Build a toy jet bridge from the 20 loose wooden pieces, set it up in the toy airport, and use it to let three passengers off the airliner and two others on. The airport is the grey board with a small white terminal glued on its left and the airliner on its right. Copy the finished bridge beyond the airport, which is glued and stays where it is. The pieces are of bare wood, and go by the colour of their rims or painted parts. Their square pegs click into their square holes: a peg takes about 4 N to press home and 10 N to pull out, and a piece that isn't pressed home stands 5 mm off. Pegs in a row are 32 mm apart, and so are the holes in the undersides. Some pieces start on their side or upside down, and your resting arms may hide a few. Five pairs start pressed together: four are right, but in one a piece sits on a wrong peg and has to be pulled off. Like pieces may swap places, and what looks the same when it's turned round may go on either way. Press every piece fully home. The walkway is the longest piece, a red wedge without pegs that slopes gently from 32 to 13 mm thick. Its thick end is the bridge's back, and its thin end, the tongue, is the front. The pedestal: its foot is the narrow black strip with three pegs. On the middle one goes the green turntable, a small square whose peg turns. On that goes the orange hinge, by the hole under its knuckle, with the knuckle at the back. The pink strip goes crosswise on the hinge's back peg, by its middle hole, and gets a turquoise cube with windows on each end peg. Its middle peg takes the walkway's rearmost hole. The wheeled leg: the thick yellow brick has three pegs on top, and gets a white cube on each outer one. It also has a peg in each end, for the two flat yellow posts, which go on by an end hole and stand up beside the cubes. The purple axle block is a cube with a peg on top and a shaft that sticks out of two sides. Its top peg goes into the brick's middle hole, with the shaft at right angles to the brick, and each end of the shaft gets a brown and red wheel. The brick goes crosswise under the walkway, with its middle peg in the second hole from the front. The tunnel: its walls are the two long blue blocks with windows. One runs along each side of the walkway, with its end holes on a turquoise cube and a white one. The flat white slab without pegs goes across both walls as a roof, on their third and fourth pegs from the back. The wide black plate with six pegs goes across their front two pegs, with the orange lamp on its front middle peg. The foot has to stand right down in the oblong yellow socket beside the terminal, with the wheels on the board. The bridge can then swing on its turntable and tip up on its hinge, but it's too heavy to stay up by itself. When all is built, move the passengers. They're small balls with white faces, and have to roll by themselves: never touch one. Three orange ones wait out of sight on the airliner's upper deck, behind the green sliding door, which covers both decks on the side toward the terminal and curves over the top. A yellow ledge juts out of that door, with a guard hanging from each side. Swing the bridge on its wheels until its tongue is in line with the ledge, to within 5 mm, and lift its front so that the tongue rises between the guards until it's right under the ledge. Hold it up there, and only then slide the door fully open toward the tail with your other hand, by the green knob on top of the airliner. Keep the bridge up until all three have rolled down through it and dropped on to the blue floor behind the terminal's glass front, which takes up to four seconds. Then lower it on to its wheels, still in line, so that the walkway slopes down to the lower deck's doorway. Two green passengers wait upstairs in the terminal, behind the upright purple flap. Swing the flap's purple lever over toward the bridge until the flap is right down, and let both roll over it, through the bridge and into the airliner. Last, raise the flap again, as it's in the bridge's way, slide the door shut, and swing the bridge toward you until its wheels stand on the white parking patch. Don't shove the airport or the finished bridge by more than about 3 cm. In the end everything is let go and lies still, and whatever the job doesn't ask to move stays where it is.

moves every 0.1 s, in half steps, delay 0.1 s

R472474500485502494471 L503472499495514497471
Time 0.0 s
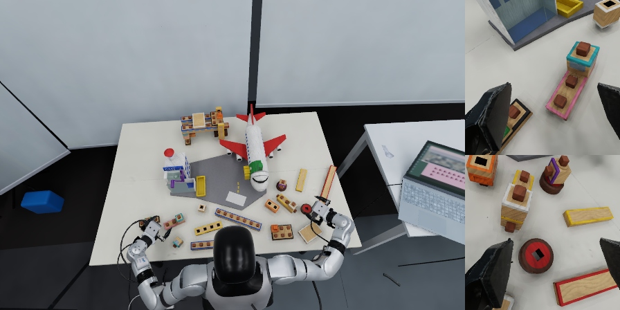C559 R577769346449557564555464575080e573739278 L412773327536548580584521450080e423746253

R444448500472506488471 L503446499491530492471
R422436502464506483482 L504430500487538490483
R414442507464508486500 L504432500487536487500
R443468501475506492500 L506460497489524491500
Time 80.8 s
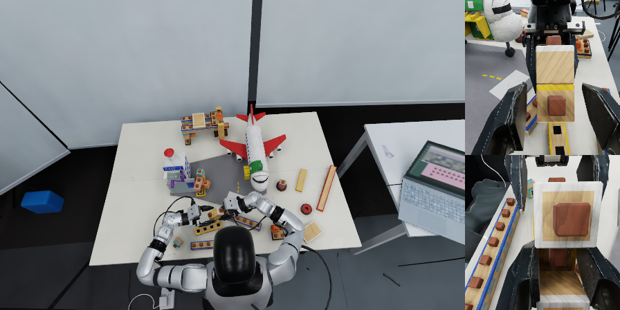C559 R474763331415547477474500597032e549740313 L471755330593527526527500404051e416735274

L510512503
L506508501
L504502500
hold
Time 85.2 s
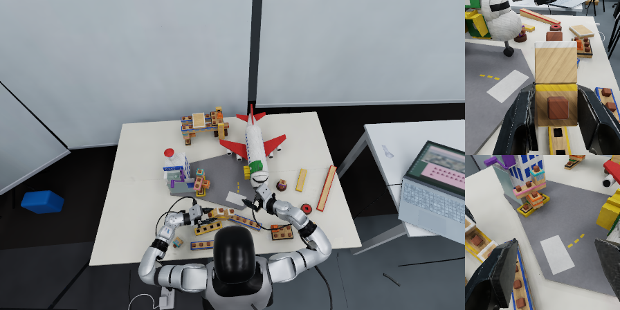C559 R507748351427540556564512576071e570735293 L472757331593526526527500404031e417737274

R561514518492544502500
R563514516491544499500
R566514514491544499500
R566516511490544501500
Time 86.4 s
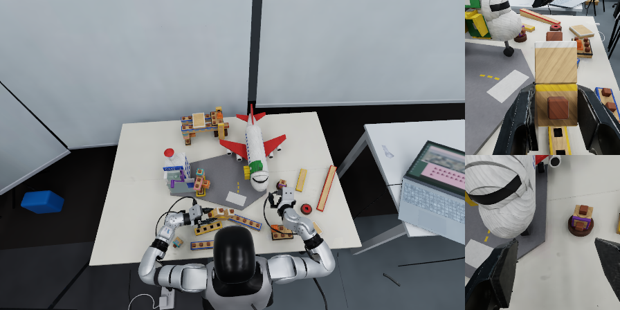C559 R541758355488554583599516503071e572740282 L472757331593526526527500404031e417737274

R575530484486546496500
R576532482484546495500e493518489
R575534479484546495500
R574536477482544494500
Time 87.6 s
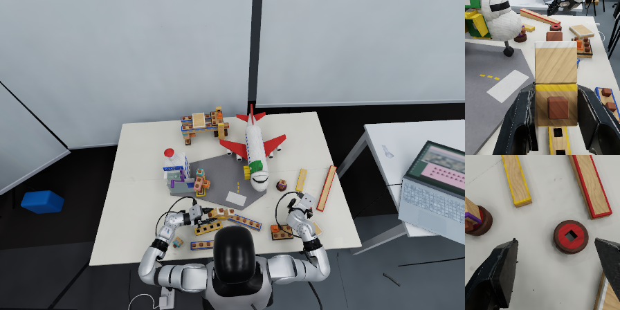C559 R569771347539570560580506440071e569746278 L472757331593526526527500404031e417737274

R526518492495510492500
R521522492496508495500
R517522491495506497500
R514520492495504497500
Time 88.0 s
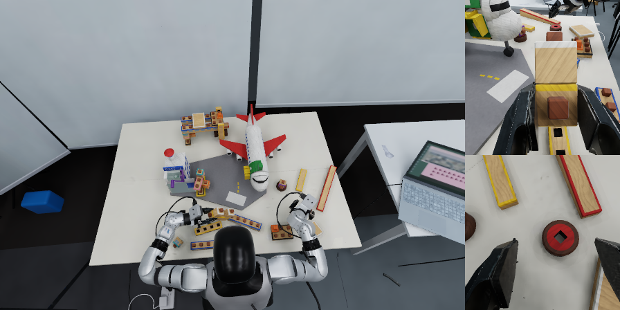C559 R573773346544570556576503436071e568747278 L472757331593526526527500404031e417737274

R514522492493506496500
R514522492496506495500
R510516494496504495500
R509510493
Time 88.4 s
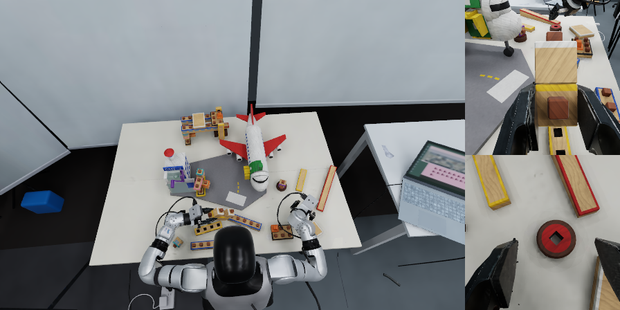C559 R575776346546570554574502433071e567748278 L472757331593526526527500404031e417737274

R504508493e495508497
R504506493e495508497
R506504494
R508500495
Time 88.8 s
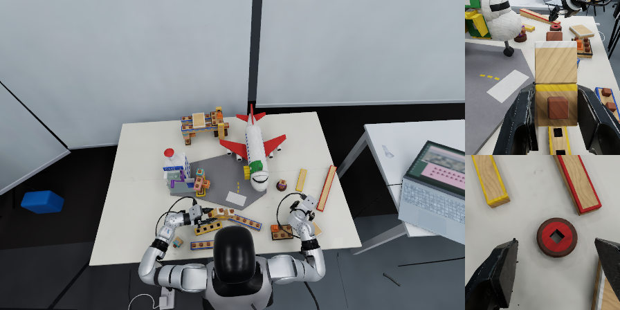C559 R575777346546571553574502433071e566749278 L472757331593526526527500404031e417737274

R503502495
R502502497
hold
hold
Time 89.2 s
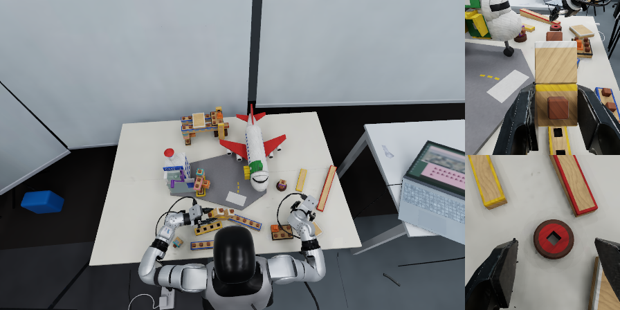C559 R575777345547570553574501433071e567749278 L472757331593526526527500404031e417737274

hold
hold
R504522505
R511542509
R516556512
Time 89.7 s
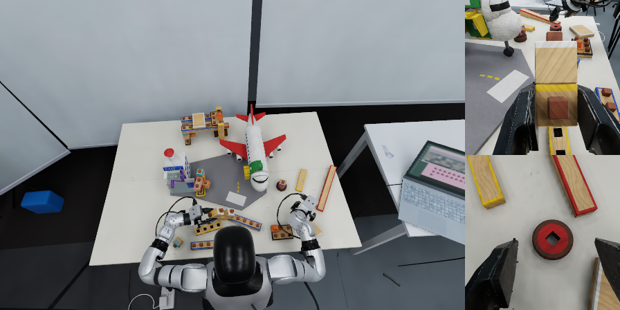C559 R576778346548570553574500433071e566750278 L472757331593526526527500404031e417737274

R515554514498502499500
R512542512
R508532510
R504518505
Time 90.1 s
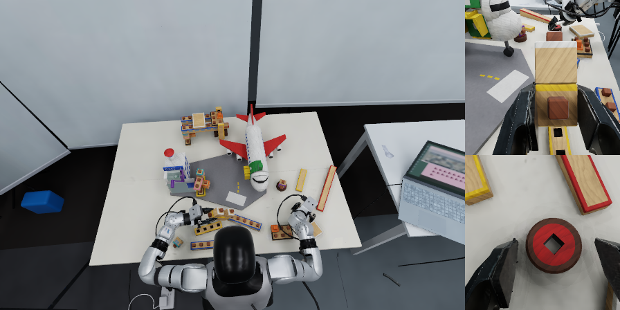C559 R578787347548570552574499433071e565751279 L472757331593526526527500404031e417737274

R500508504
R498502503
R498500503
R498500503501500503468
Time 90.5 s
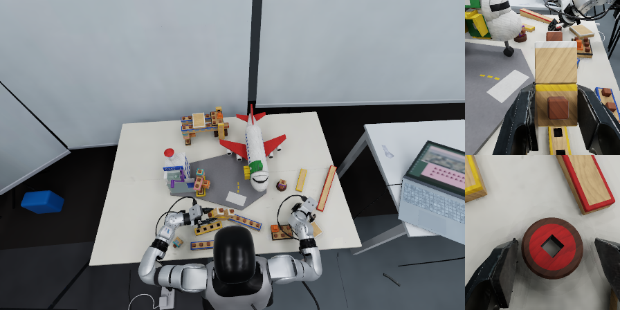C559 R579788347549570552574499432071e564752279 L472757331593526526527500404031e417737274

R496500502501500503468
R497500501501500503479
R497500501500500500488
R499500502500500500488
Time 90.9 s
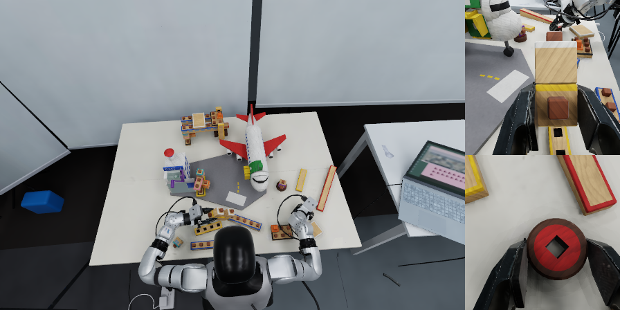C559 R579788348548570552574499433051e564752279 L472757331593526526527500404031e417737274

R500500500500500500488
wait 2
R500472500
R499442502
R487434513502482501490
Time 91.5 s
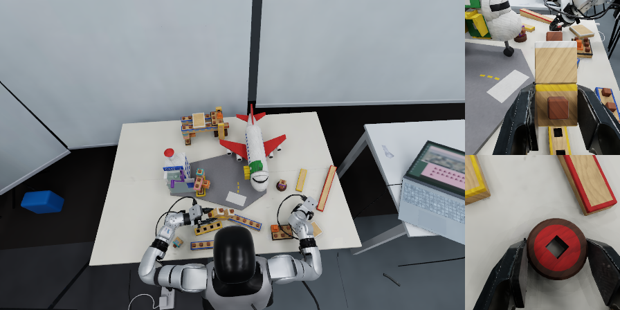C559 R579787348548571552574499432051e565751280 L472757331593526526527500404031e417737274

R479444524503468499490
R472464528502458501490
R469472528502458501490
R469474528502458501490
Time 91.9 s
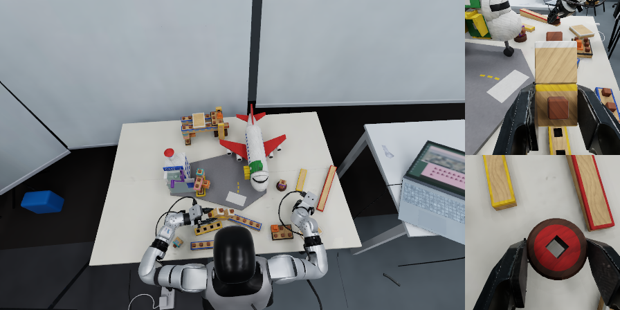C559 R576778351539571559584499446051e569746281 L472757331593526526527500404031e417737274

R469474528502458501490
R471476529500458500490
R472478528500458500490
R473480526498458499490
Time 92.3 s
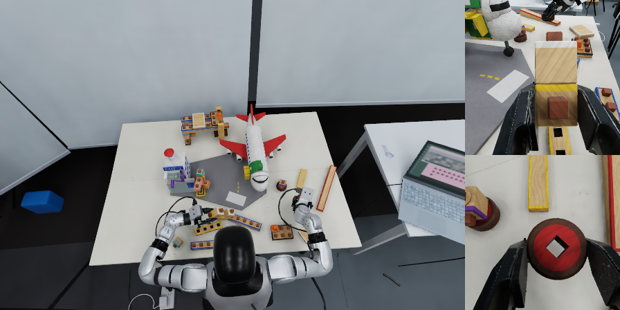C559 R570774356521570568595500470051e571741283 L472757331593526526527500404031e417737274

R477480523499458497490
R478480526499458497490
R479480524499460497490
R480480525499460497490
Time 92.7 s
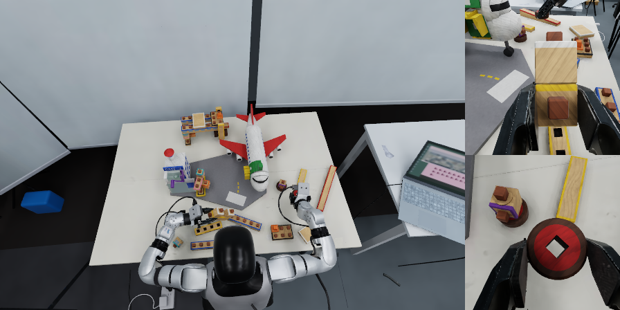C559 R564770361503570571600501496051e573735286 L472757331593526526527500404031e417737274

R480480523499460497490
R481480524499460497490
R481480524499462497490
R484482523499462497490
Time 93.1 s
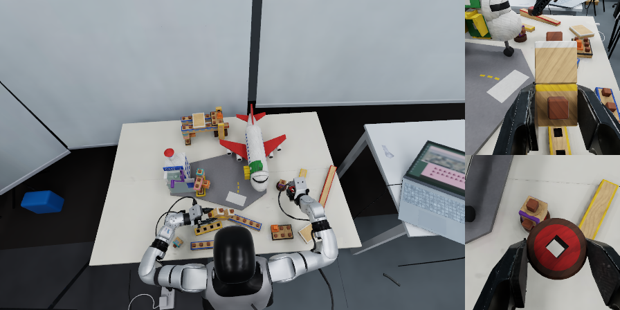C559 R559767365484570570598501521051e573730291 L472757331593526526527500404031e417737274

R488486521500466496490
R497490517500476496490
R499498513500482496490
R502500513501484498490
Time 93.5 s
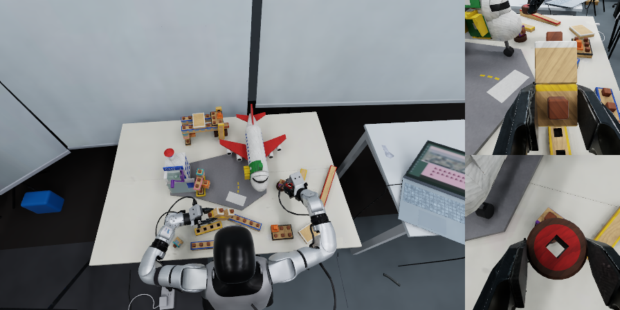C559 R555765368471570565591501541051e572727295 L472757331593526526527500404031e417737274

R499504513501484498490
R500502512503490499490
R503506506
R506506506
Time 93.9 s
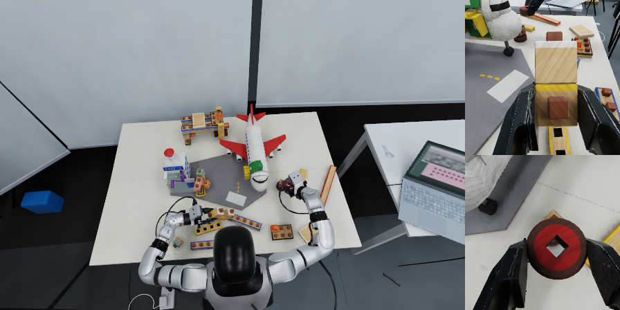C559 R554766370466571562587500548051e571727297 L472757331593526526527500404031e417737274

R504510505
R506504506
R507498504
R507494504
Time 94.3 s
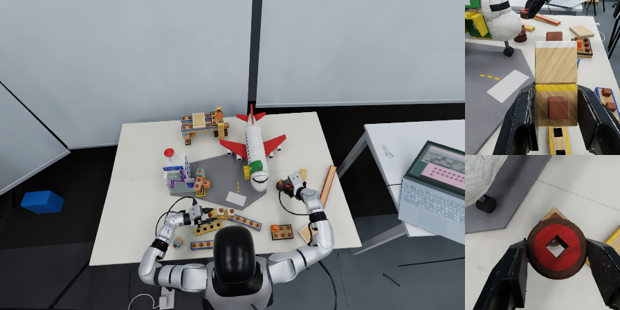C559 R554768370465570562587500549051e571728297 L472757331593526526527500404031e417737274

R504494505
R504492505
R506492506
R504492505
R504494505
R502494504
R501494503
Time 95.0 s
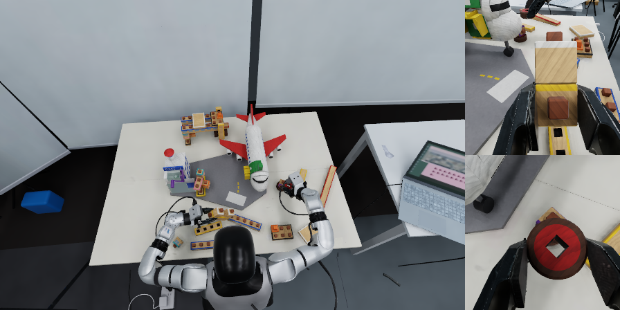C559 R554768370466570562588500548051e571728297 L472757331593526526527500404031e417737274

hold
hold
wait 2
R491500515
R484500528
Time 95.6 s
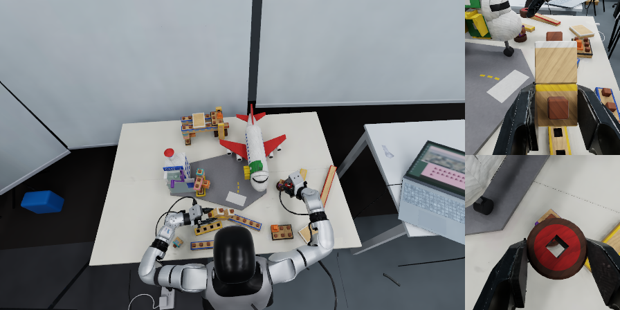C559 R554767371466569563588500548051e570728298 L472757331593526526527500404031e417737274

R484508530
R494518510494500499490
R495518509
R494516510
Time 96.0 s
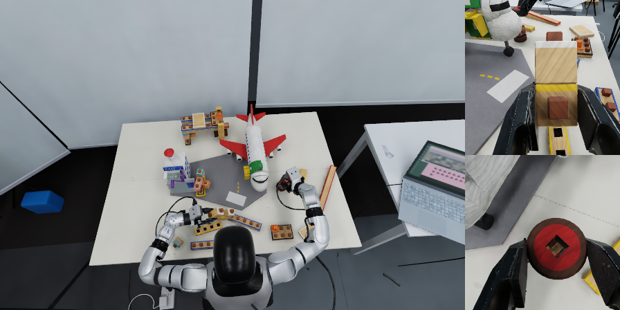C559 R552766376465569564588499548051e568729302 L472757331593526526527500404031e417737274

R490514513
R491514511
R492512509
R494516506
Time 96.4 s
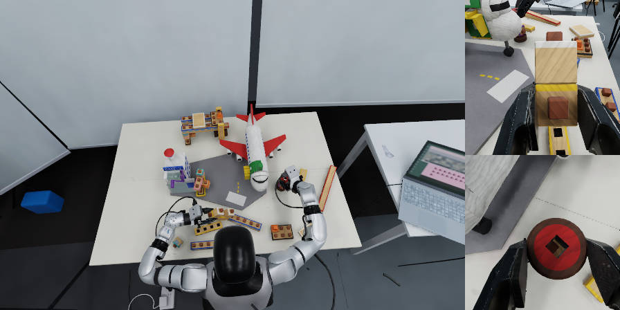C559 R550767378465569564588500548051e566729304 L472757331593526526527500404031e417737274

R497522501
R497520498
R497514498
R498512496
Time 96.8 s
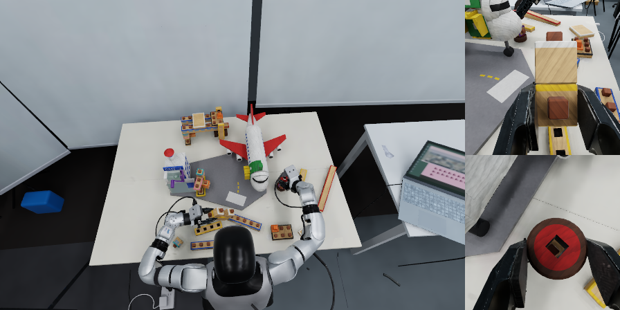C559 R550769379465569564588499548051e565730305 L472757331593526526527500404031e417737274

R496512495
R495510497
R495508497
R495506497
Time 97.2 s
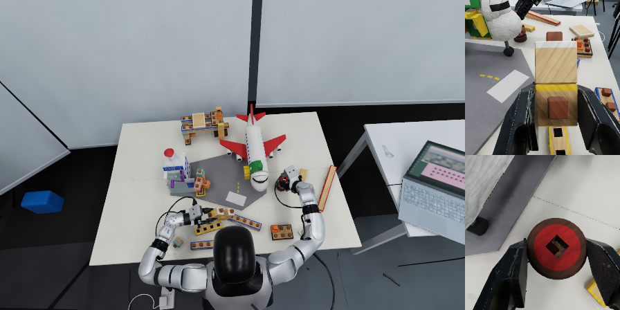C559 R550769379466569563588500548051e565730305 L472757331593526526527500404031e417737274

R498504499
hold
hold
hold
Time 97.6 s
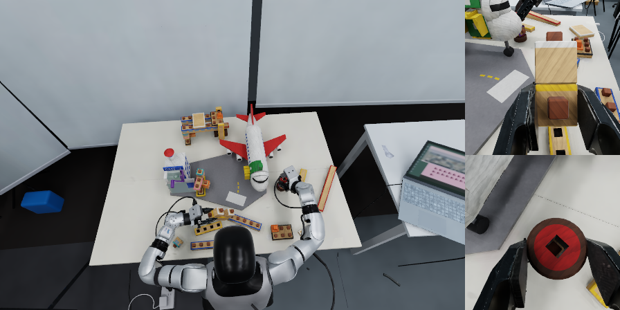C559 R550770378465570563587500548051e565730305 L472757331593526526527500404031e417737274

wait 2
R500500500
R500504500
R500506500
R500508500
R503510499
R503510499
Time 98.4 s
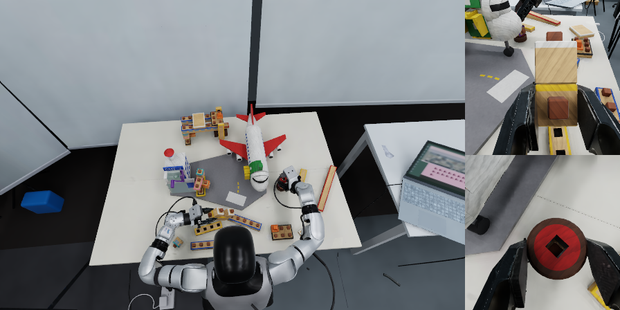C559 R549771379465569563587500549051e565731305 L472757331593526526527500404031e417737274

R503508499
R504510498
R502512497
R501510498
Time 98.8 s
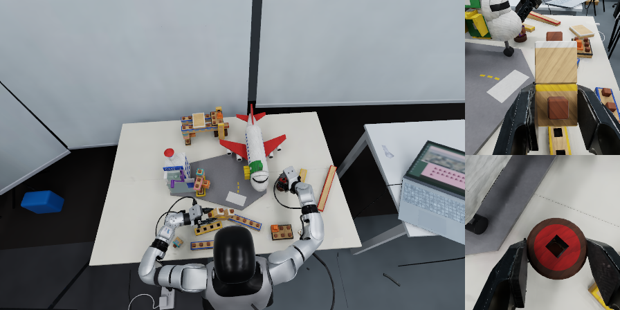C559 R550772379465569563587500549051e564731305 L472757331593526526527500404031e417737274

R501506498
R503504499
hold
hold
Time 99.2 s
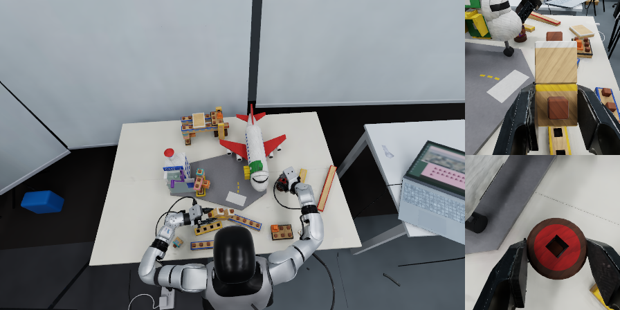C559 R550772378465569563587500549051e564732305 L472757331593526526527500404031e417737274

hold
hold
R500510496498500499490
R501518494496500500490
R501522491
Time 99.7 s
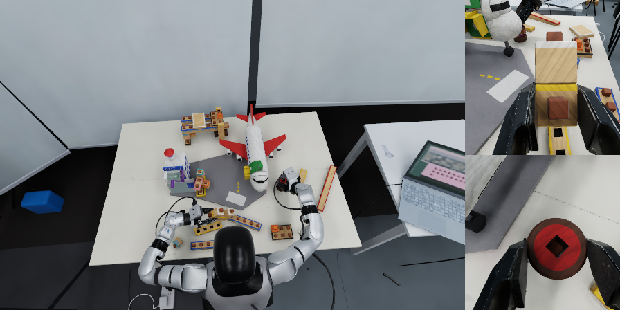C559 R550773378465570563587500549051e564732305 L472757331593526526527500404031e417737274

R503524490494502499490
R503528488491502499490
R502532485489502498490
R506534482489502498490
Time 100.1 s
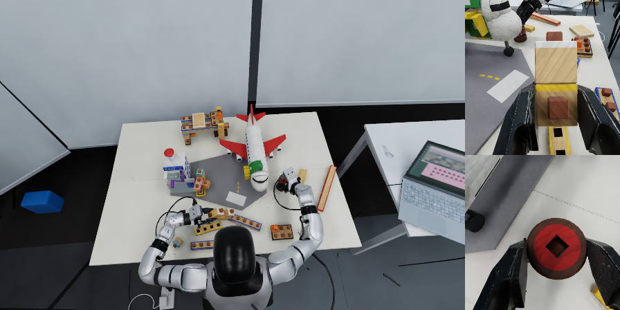C559 R550774378465569563587500548051e564732305 L472757331593526526527500404031e417737274

R503532483489502498490
R503532483489502498490
R506530482489502498490
R503530483489500498490
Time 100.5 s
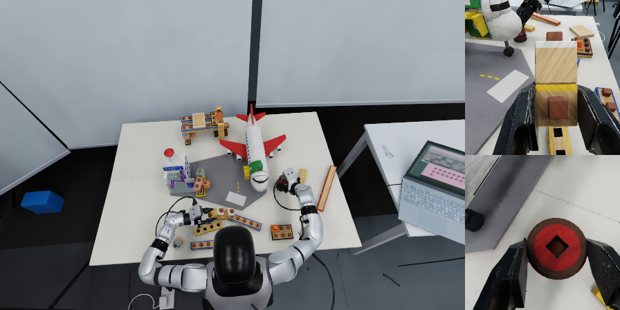C559 R550774379465569563587499549051e564732305 L472757331593526526527500404031e417737274

R503530483489500498490
R503530483489502498490
R501530482489502498490
R501530482488502500490
R501530482488502500490
R504500486491500499490 L509488519494494503490
R505470491496500500490 L517476538487488506490
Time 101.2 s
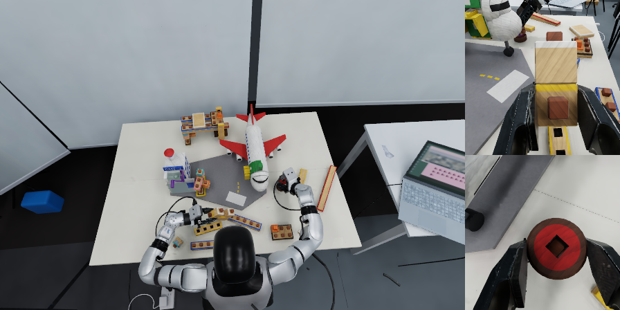C559 R550774378465569563587499549051e564732305 L472756331593527526527500404031e417737275

R508444495500498500490 L524470549479484508490
R504440505506498501490 L517486534480488507490
R519452488498492503490 L516486535479486508490
R542474464486488504490 L519482542477484507490
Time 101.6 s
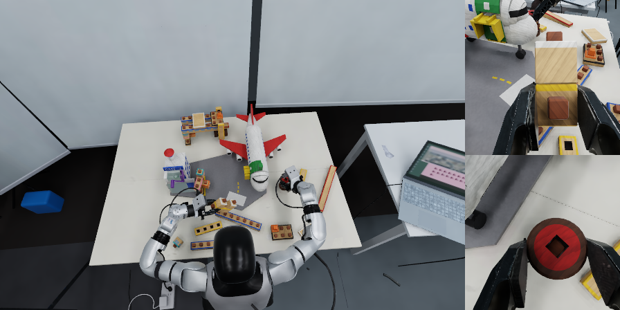C559 R552768377466571561587499550051e566728305 L475751339589533531535494406031e418734282

R566482451478486501490 L525472552476482509490
R546492465484490500490 L515490534480486507490
R547494463484490500490 L511494537479486508490
R553496454479488499490 L514486543477484507490
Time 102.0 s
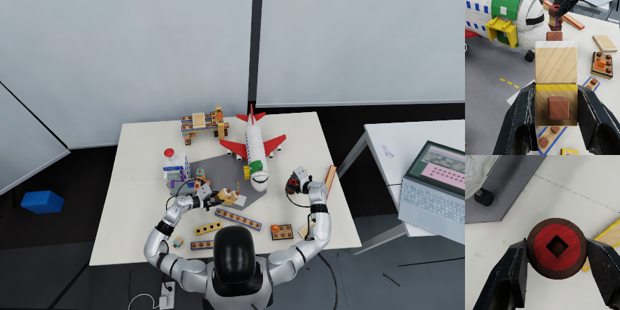C559 R559765371460576551583506556051e568724304 L479746346585541534542487410031e421731291

R571492447478486498490 L522470557476482509490
R556496438481478493490 L510490538480486507490
R537496429486468489490 L499504518488490505490
R489496440498462485490 L495510504495496501490
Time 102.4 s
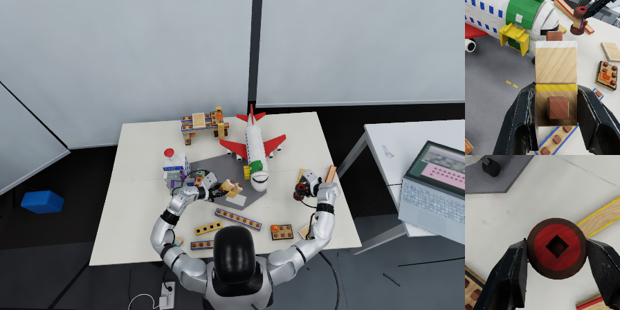C559 R568764362456581538576512564052e568721303 L483742354580548536550481415031e426727300

R449496460508460486490
R416494481519462491490
R403488496526466495490
R426486500523476497490
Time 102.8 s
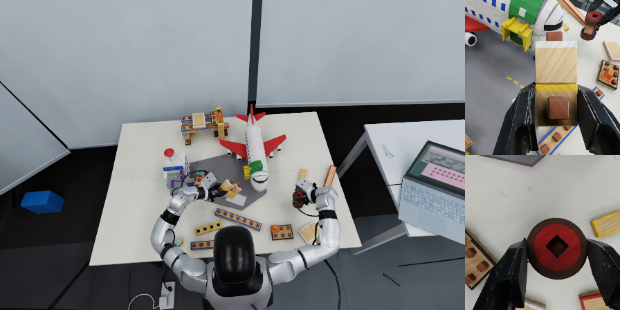C559 R561765354456585530560503580052e573718296 L482742354580549536551479416031e426727300

R427484501524476498490
R429486498527474497490
R424486490532468498490
R427484487532466501490
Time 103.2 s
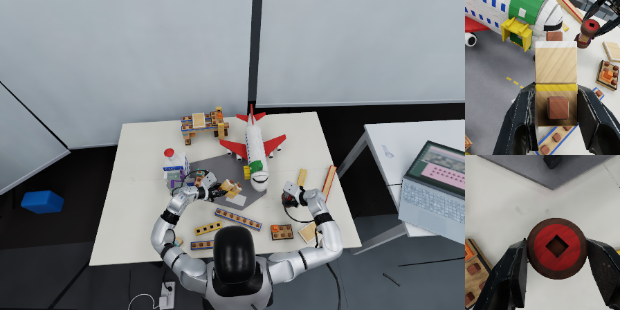C559 R549765353453582534546490588052e574717292 L482742354580548536551479416031e426727300

R439482485534466502490
R446480482535466504490
R455478478534466506490
R460478477534464506490
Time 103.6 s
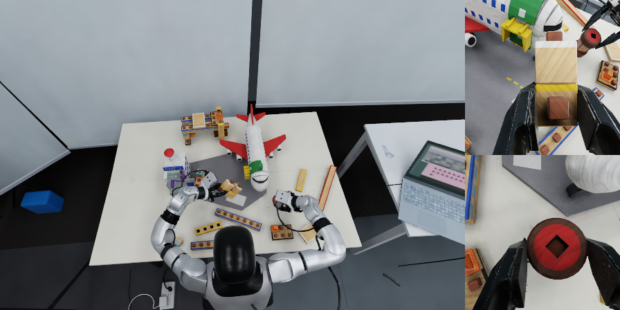C559 R539764349445575536528476593052e575715289 L482742354580548536551479416031e426727300

R467476473534464509490
R472478472534464509490
R480478467533464510490
R484478468533464510490
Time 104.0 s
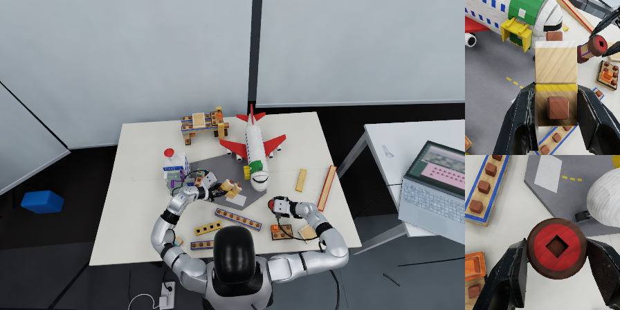C559 R533763343434566536510460591052e576713286 L482742354580548536551479416031e426727300

R493480465532464509490
R494480464531464511490
R497482461529464510490
R497484459528466512490
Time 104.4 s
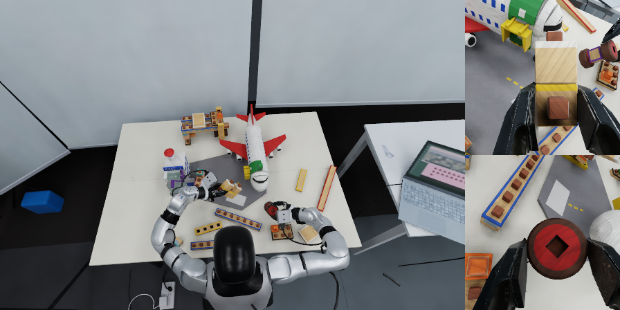C559 R531761336423556530493446584052e576713284 L482742354580548536551479416031e426727300

R495484457527466509490e505530487
R493486456527464509490e505534487
R489484459528464507490
R488484458527462505490
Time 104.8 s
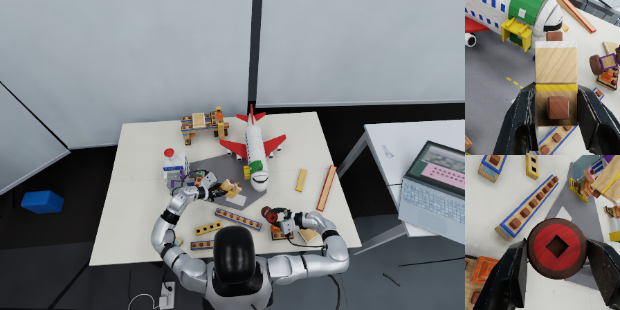C559 R529759328414547520480433571052e577718282 L482742354580548536551479416031e426727300

R476488453524462503490
R469486454522462502490
R450488459519466495490
R433488460516468489490
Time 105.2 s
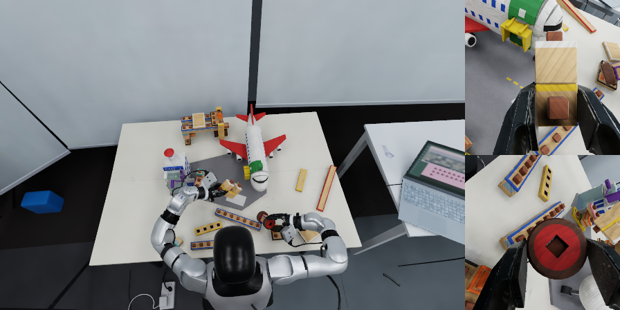C559 R525757321411545506465424555052e577721282 L482742354580548536551479416031e426727300

R442492473512478488490
R438494487513480487490
R430500496515480483490
R439502497510484487490
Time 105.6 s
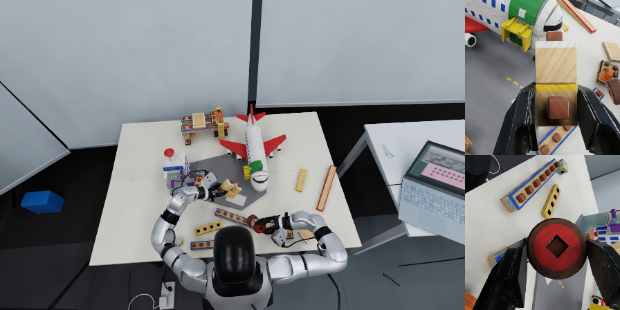C559 R514755317415552497451422539052e576721284 L482742354580548536551479416031e426727300

R442514500511486486490
R437516512518486485490
R449512512515488490490
R456518516516490489490
